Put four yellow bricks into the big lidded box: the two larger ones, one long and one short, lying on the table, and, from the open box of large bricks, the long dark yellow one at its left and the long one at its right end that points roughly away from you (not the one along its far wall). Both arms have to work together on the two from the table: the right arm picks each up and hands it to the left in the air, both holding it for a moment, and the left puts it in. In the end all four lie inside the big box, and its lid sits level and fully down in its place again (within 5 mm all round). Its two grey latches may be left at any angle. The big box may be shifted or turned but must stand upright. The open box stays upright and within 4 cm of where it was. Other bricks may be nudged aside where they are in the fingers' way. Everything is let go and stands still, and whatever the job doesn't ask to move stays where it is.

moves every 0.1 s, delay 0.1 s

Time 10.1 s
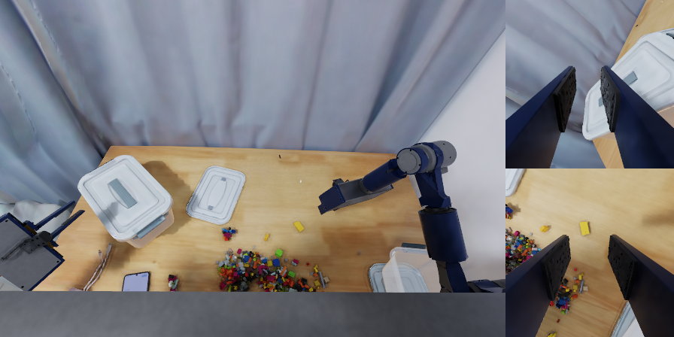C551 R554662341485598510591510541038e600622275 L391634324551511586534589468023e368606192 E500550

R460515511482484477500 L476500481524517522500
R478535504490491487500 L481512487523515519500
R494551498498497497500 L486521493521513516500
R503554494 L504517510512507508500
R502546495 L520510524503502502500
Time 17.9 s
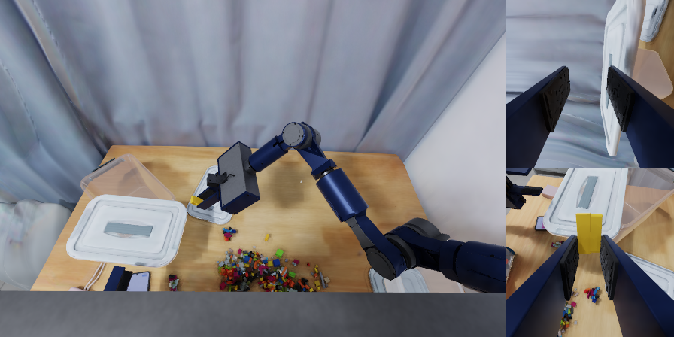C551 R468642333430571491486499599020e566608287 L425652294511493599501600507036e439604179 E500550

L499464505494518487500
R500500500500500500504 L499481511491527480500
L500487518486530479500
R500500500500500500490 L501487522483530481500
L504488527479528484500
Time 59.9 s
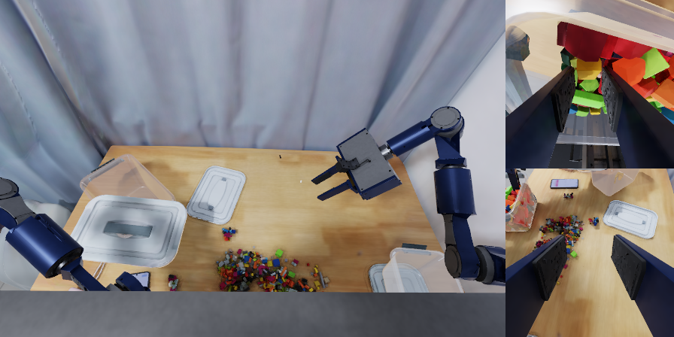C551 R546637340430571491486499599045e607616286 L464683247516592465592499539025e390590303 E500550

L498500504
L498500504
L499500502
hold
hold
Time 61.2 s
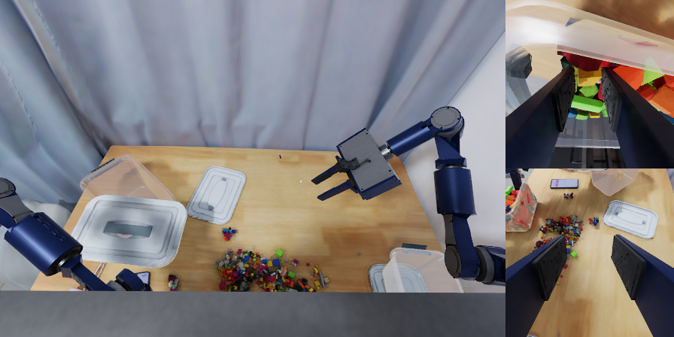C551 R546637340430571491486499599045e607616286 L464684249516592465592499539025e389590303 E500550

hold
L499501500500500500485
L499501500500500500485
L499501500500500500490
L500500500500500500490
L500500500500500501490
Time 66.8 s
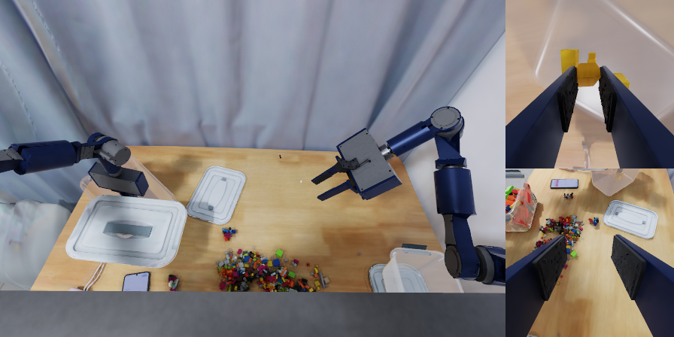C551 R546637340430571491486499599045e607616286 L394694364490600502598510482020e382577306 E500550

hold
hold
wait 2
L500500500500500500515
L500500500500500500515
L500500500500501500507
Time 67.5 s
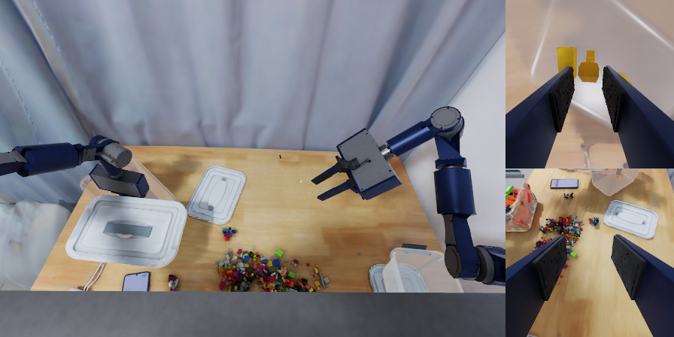C551 R546637340430571491486499599045e607616286 L394695364490600502598510482034e383579306 E500550

hold
hold
hold
hold
hold
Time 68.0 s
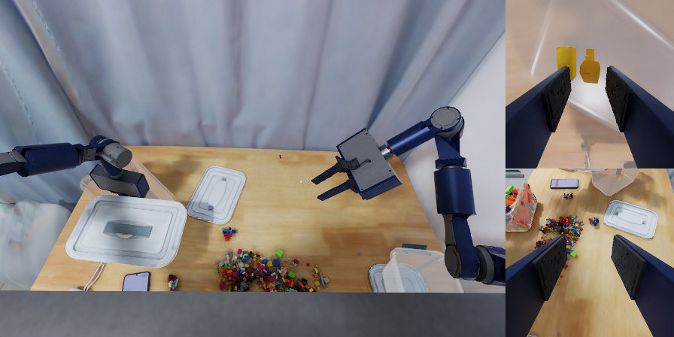C551 R546637340430571491486499599045e607616286 L394695364490600502598510482034e382577306 E500550

L502481500
L504463499
L503447501
L504441501
L505438502
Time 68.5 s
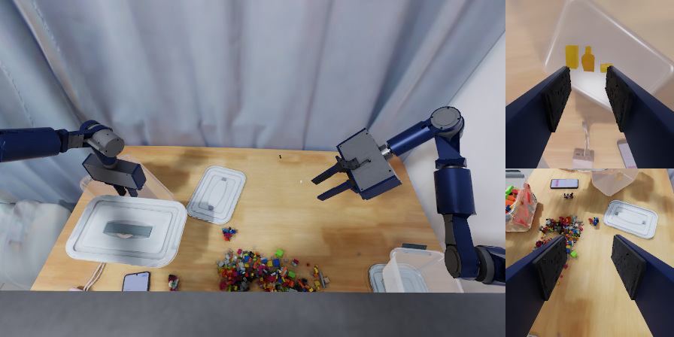C551 R546637340430571491486499599045e607616286 L396678363490600501598510481034e376567306 E500550

L505438501
L516443498501510497500
L527447496502520494500
L537462492504529491500
L543476490505536489500
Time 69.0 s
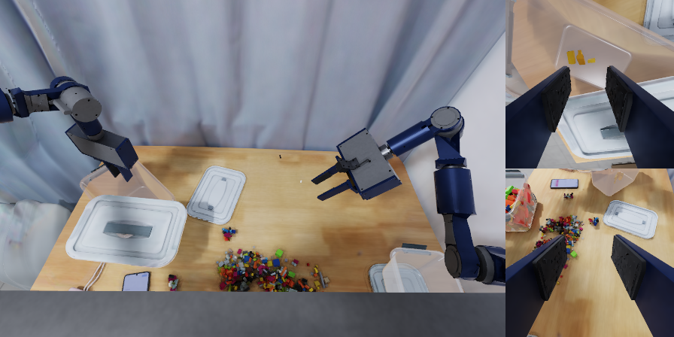C551 R546637340430571491486499599045e607616286 L406649362497600505592505461034e368552302 E500550

L547484484506538487500
L550485479508537485500
L551486472512534483500
L552488466514531481500
L550489462518528480500
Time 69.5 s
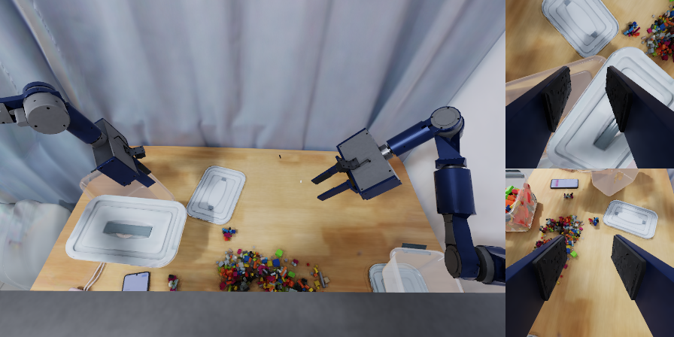C551 R546637340430571491486499599045e607616286 L432640350530594513546498411034e356555292 E500550

L549490460521525478500
L544492459526520478500
L540494459529515477500
L525499469526508482500
L512500476519503489500e489531455
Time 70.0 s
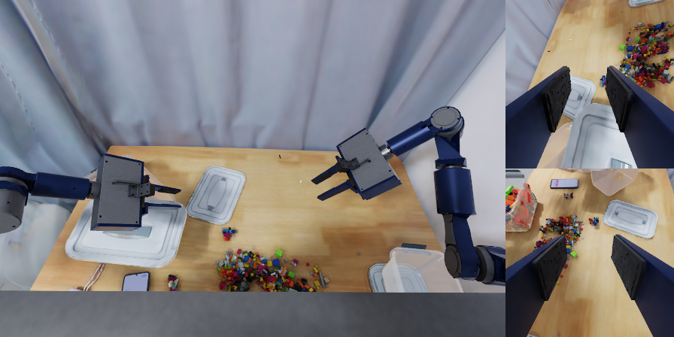C551 R546637340430571491486499599045e607616286 L456635330571564531514531406034e342571269 E500550

L512499478519502491500
L510500479518502491500
L512502475518501492500
L501505479517495494500
L498506477522492492500
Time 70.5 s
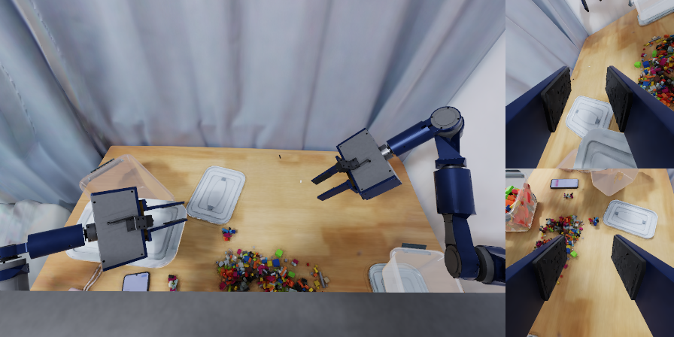C551 R546637340430571491486499599045e607616286 L461632321580536549520560423034e344592240 E500550

L495508481516493494500
L487510474518486497500
L480504471529478500500
L473510461526472505500
L467507461523469510500
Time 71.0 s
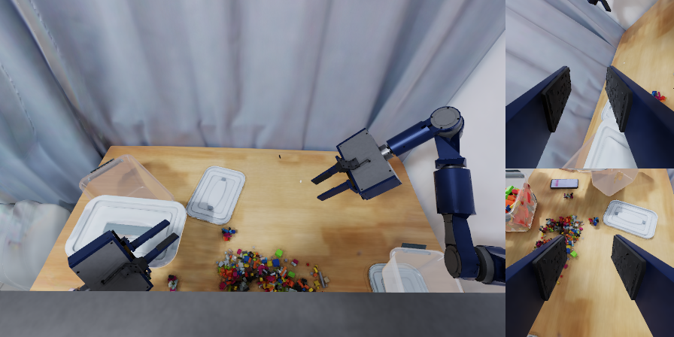C551 R546637340430571491486499599045e607616286 L452635307559501581536589472034e382606187 E500550

L464507458516469517500
L463507454511469523500
L466512462507473523500
L470517472505476521500
L485518502503486511500
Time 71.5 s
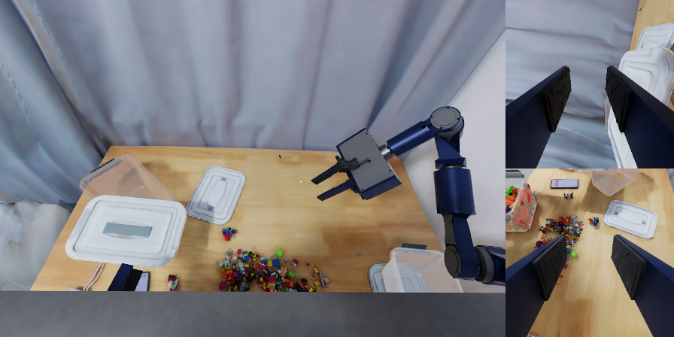C551 R546637340430571491486499599045e607616286 L436640289517495598507600504034e424591165 E500550

L499518528501496502500
L502508522
L501502506
hold
hold
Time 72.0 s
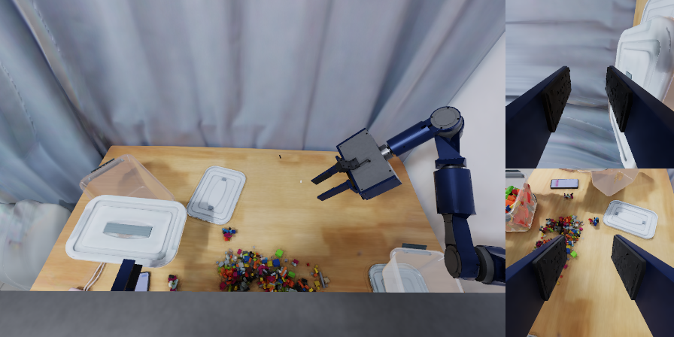C551 R546637340430571491486499599045e607616286 L434645295510494599500600506034e431598170 E500550

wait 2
L500513499
L500526498
L499537497
L499544496
L500536505
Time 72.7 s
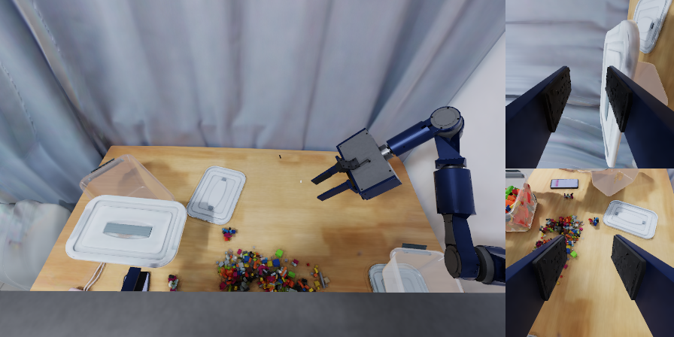C551 R546637340430571491486499599045e607616286 L434660293509494599501600506034e429604175 E500550

L501525514
L502512519
L502503521
L501500512
L500500503
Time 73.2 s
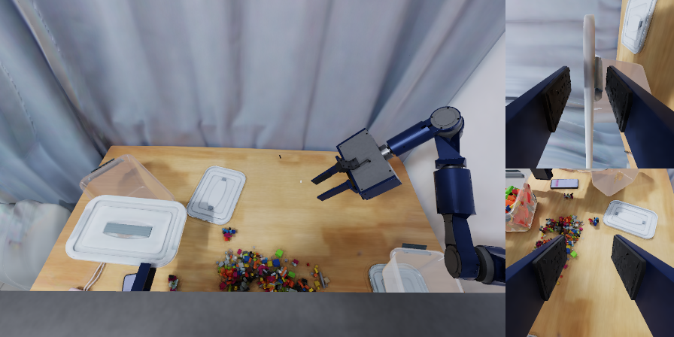C551 R546637340430571491486499599045e607616286 L435667301509493599500600507034e428612182 E500550

hold
hold
L500500500499500500466
L500500500499500500466
L500500500500500500488
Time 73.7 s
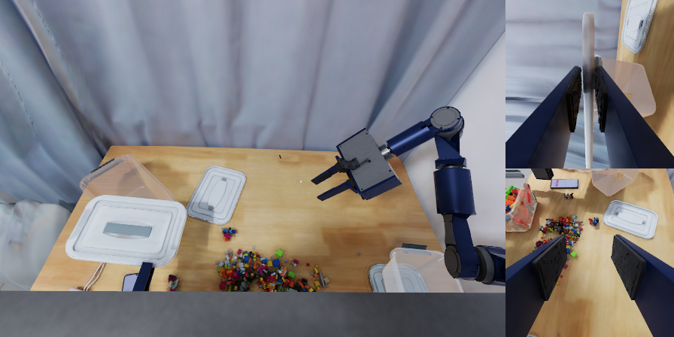C551 R546637340430571491486499599045e607616286 L435667300509494599500600506012e428612182 E500550

L500500500500500500490
L500500500500500500490
L500500500500500500490
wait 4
L500487500
L499474501
L488476510498507501490
L478484519496514502490
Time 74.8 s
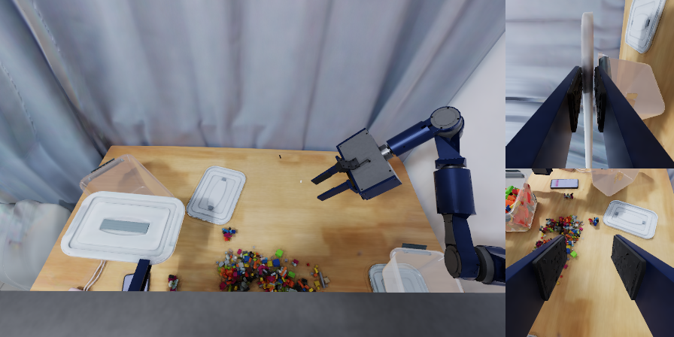C551 R546637340430571491486499599045e607616286 L433660302513496599502600504011e420610180 E500550

L470490525495518504490
L468492528495521503490
L465493530496522504490
L465493530496521505490
L465492530496521504490
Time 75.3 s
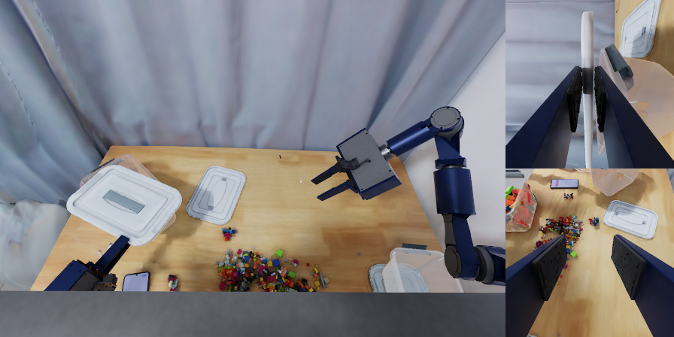C551 R546637340430571491486499599045e607616286 L416656317548506588498600494011e382611189 E500550

L464492530496521504490
L472500524497516504490
L480508517499511503490
L492506508500506501490
L497499504
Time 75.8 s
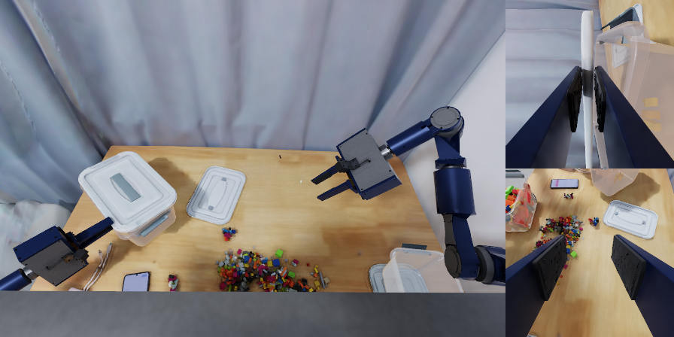C551 R546637340430571491486499599045e607616286 L404657327568512572492599490011e356608210 E500550

hold
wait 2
L499501502
L497503503501500501490
L498501502
hold
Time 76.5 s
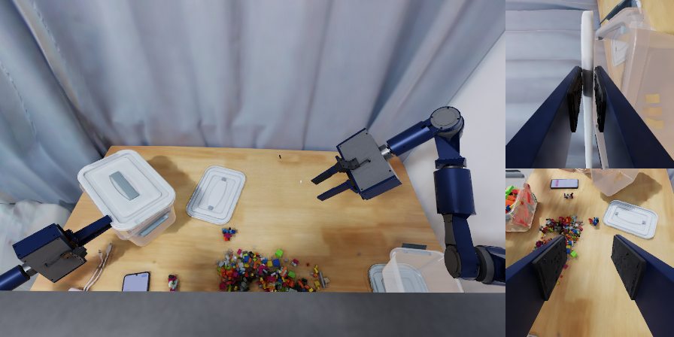C551 R546637340430571491486499599045e607616286 L403657327568512572491599491011e356608212 E500550

hold
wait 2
L499506499
L499512499499500500490
L496509496
L493503493
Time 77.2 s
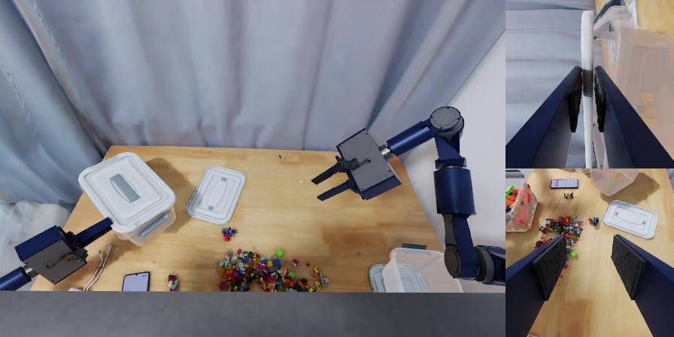C551 R546637340430571491486499599045e607616286 L403660327568513572491599491011e356609212 E500550

L492501491
L491501491
L495501495
L498500499
L500500500
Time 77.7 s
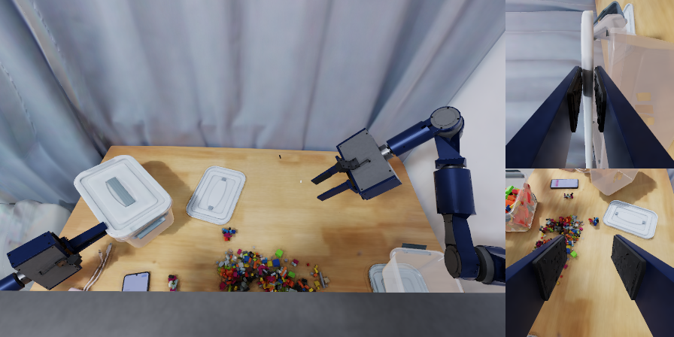C551 R546637340430571491486499599045e607616286 L400660324568512572492599491011e356608211 E500550

hold
L497500500
L495500501
L497500501
hold
hold
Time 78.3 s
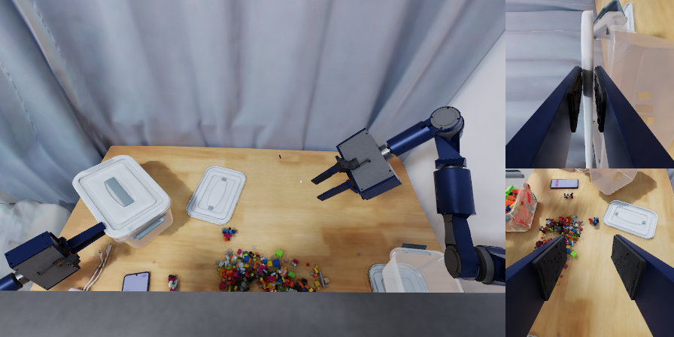C551 R546637340430571491486499599045e607616286 L399660324568512572492599491011e355607211 E500550

hold
L500500500500500500514
L500500500500500500506
hold
hold
hold
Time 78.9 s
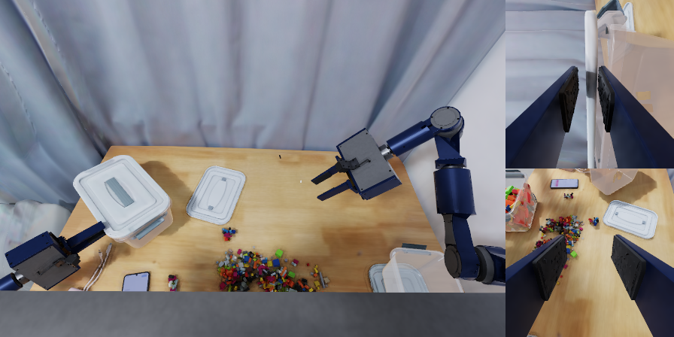C551 R546637340430571491486499599045e607616286 L399660324568512572491599491018e355607211 E500550

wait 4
L495500495
L491500491
L489501488500500499500
L488502488501500499500
L485506484506499495500
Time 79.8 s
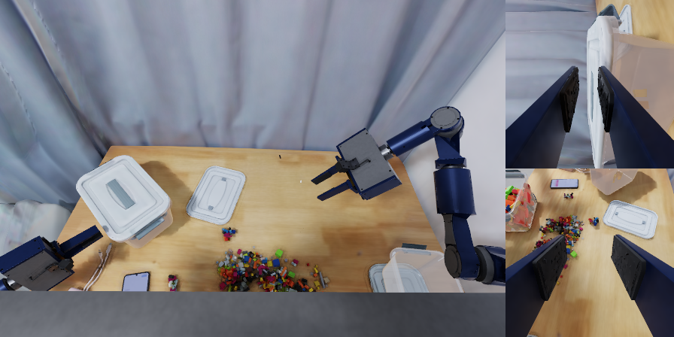C551 R546637340430571491486499599045e607616286 L395661319569511572492599492018e356607211 E500550

L482510480509499491500
L491507489506500494500
hold
hold
hold
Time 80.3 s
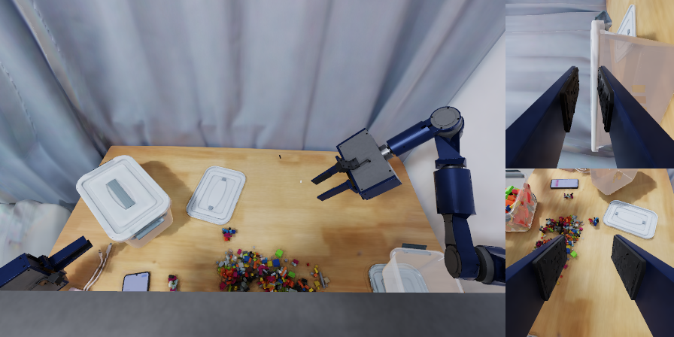C551 R546637340430571491486499599045e607616286 L390663314568500573500600500018e359611213 E500550

hold
L495489495500500500540
L490479489500500500540
L485470484499500500521
L483464482
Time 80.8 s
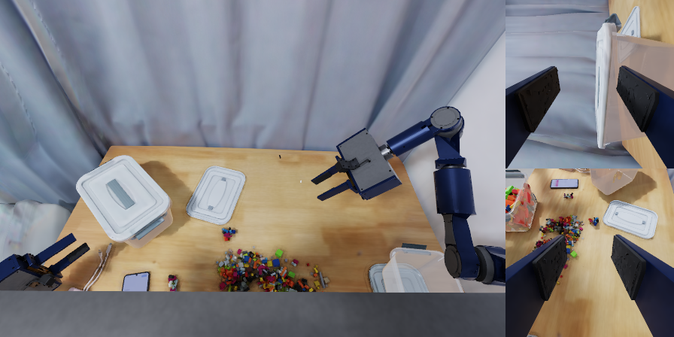C551 R546637340430571491486499599045e607616286 L387657312568500573500600500058e356607210 E500550

L484468483
L487475486
L493487492
L498497497
hold
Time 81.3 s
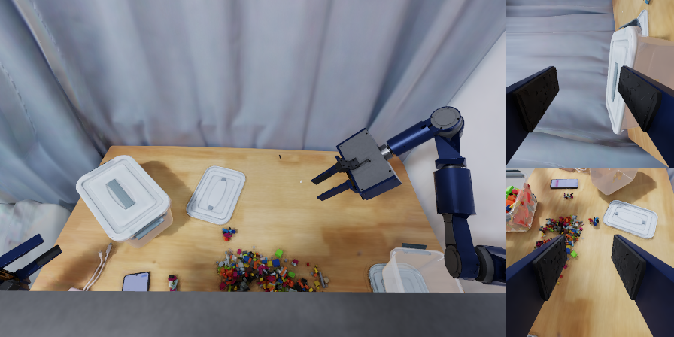C551 R546637340430571491486499599045e607616286 L381644305568500573500600500060e350595202 E500550

hold
hold
hold
hold
hold
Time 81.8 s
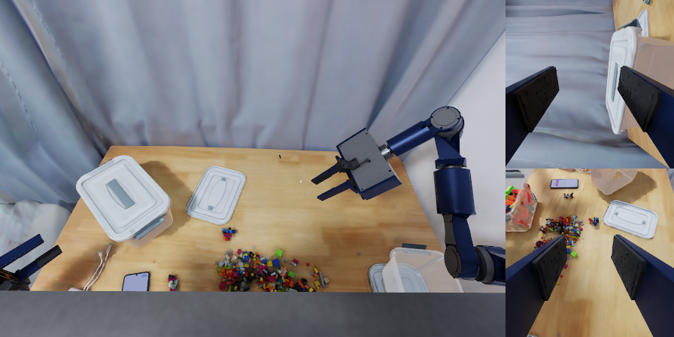C551 R546637340430571491486499599045e607616286 L381644305569500573500600500060e350595202 E500550

hold
hold
hold
hold
hold
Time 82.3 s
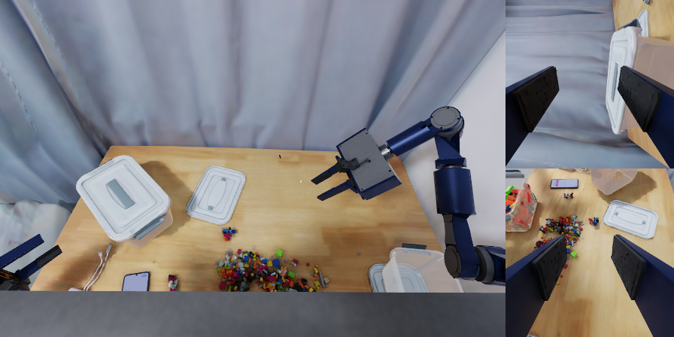C551 R546637340430571491486499599045e607616286 L381644305569500573500600500060e350595202 E500550

hold
hold
hold
hold
hold
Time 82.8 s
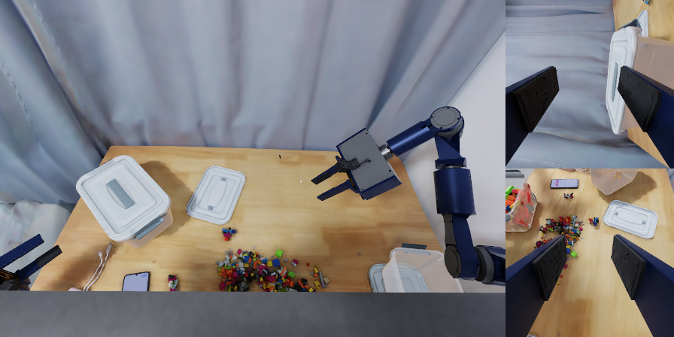C551 R546637340430571491486499599045e607616286 L381644305569500573500600500060e350595202 E500550

done
